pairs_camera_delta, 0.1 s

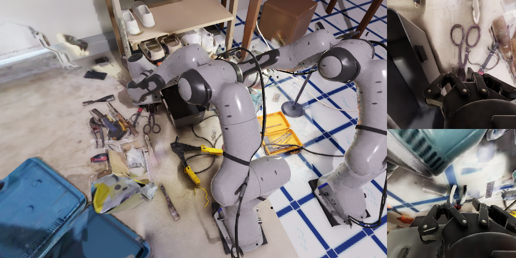R 164 -146 1363, -42 59 69, 17 80 -58, 71. L -224 -107 1319, 7 58 81, -99 14 -1, 45. Camera 1056, 0 -58 -81

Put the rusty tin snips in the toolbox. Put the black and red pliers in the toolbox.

R: position x=-7 y=+1 z=+11 rotation rx=+0.4 ry=+0.1 rz=-0.2 grip=+1 | L: position x=-7 y=+5 z=+15 rotation rx=+0.5 ry=-0.7 rz=+0.9 grip=+1
